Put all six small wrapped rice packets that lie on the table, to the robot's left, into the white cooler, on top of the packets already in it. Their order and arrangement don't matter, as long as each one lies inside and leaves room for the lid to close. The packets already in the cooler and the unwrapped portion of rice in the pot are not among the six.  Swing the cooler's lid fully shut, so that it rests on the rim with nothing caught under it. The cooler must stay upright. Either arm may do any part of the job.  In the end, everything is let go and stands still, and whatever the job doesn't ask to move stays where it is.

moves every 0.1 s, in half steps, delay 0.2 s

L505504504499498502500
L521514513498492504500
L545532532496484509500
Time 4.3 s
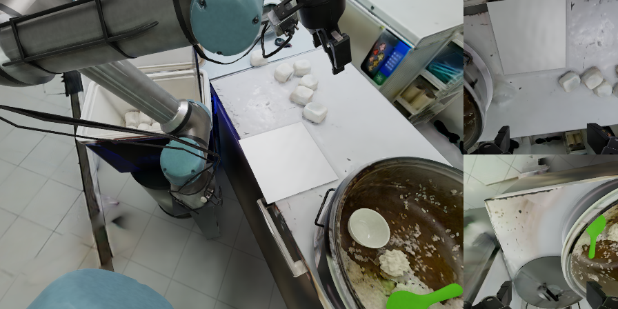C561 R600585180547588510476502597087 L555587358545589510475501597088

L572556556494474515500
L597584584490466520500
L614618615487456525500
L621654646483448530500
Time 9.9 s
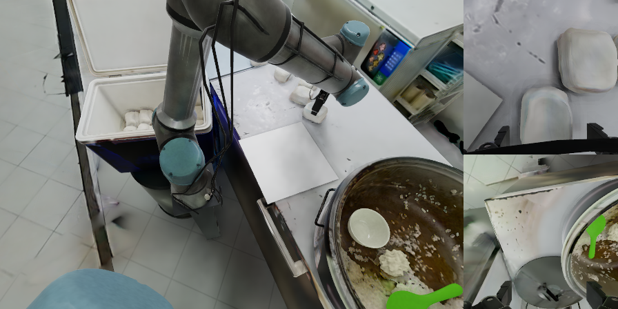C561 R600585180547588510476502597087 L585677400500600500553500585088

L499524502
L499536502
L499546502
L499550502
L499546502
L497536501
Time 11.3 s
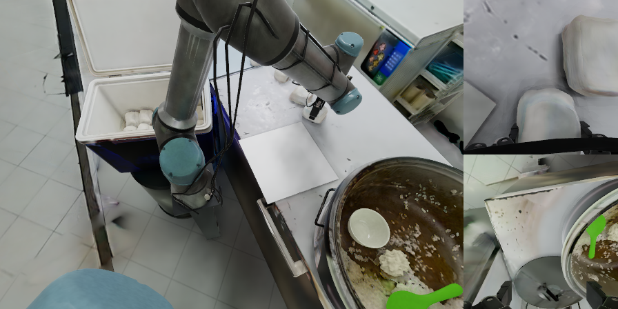C561 R600585180547588510476502597087 L585685400501600500553500585065

L499470502500500500460
L501460503500500500460
L501454503
L501452503
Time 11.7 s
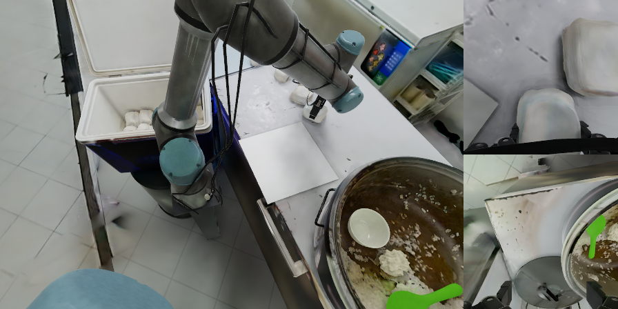C561 R600585180547588510476502597087 L585684400500600500553500585065

L501454503
L501454503
L499452502
L499452502
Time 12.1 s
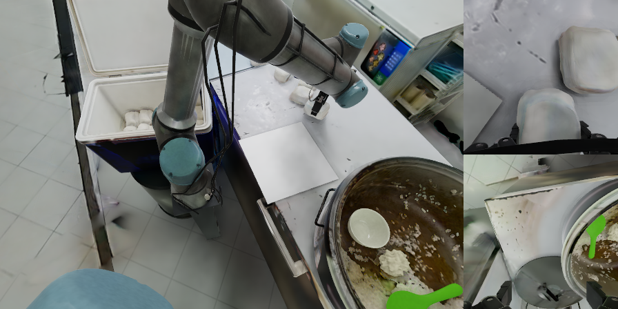C561 R600585180547588510476502597087 L585678400500600500553500585065

L499450502
L501450503
L501452503
L501464503
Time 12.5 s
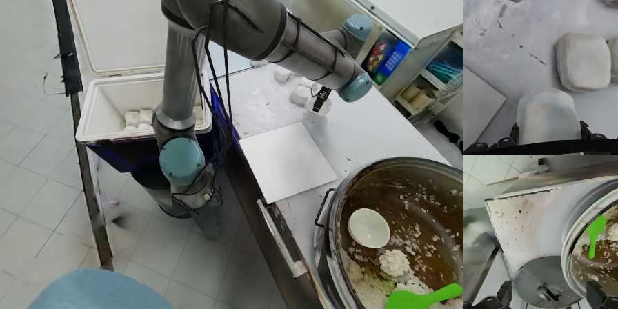C561 R600585180547588510476502597087 L585673400500600500553500585065

L501476503
L501486503
L501492503
hold
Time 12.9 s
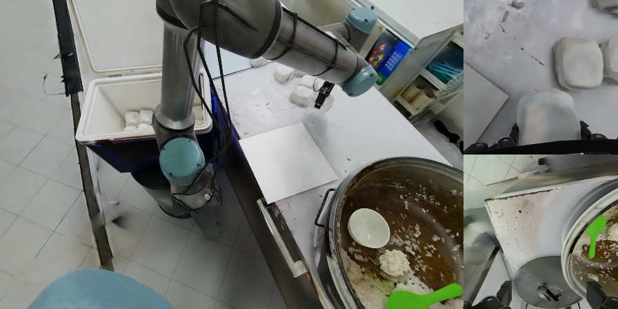C561 R600585180547588510476502597087 L585668400500600500553500585065

hold
hold
hold
hold
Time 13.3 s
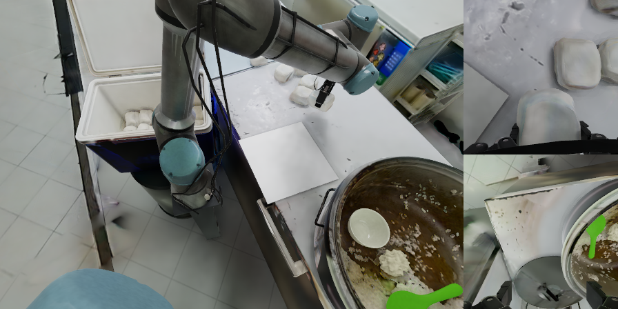C561 R600585180547588510476502597087 L585667400500600500553500585065

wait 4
L499504497
L491500507500496500490
L467488527500486500490
L430470559500470500490
L382446596500452500490
L326424625500432500490
L272406645500414500490
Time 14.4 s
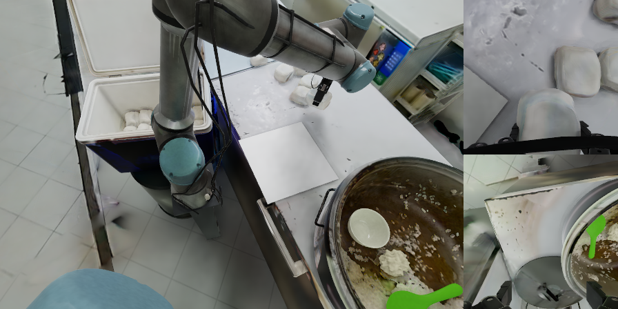C561 R600585180547588510476502597087 L581666403500600500548500588065

L309422615500428500490
L268414615500416500490
L324436578500438500490
L271422580500422500490
